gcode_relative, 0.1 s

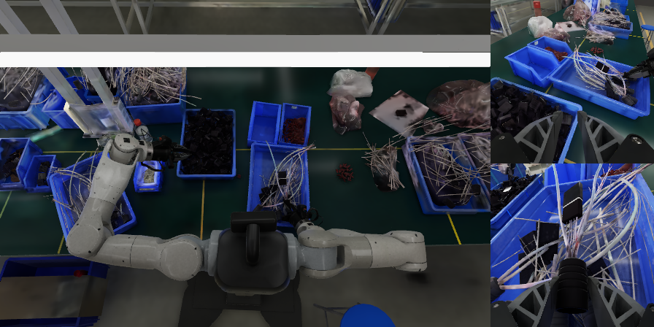R 272 -194 89, 79 25 -56, 14 -96 -23, 29. L 424 245 332, 25 -79 -55, -94 -33 5, 17. Camera -140 41 1283, 47 -3 -88, -3 -100 2

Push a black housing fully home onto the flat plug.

T1 G91 G1 X-0.1 Y0.4 Z-2.2 A0.0 B0.0 C0.0 S0.0
T2 G91 G1 X0.0 Y0.0 Z0.0 A0.0 B0.0 C0.0 S16.6
